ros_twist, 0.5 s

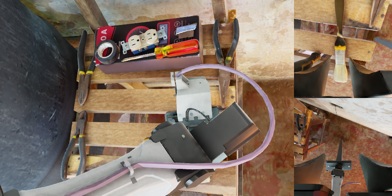R 271 -349 315, 44 0 -90, -1 -100 -1, 87. L 137 74 34, 50 1 -87, -20 -97 -13, 46. Camera 6 12 685, 37 19 -91, -25 -92 -29

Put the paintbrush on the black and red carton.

right_twist: {linear: {x: 0.000, y: 0.000, z: 0.000}, angular: {x: 0.00, y: 0.00, z: 0.00}}
right_gripper: {position: 0.087}
left_twist: {linear: {x: 0.001, y: 0.001, z: -0.021}, angular: {x: 0.00, y: 0.00, z: 0.00}}
left_gripper: {position: 0.045}
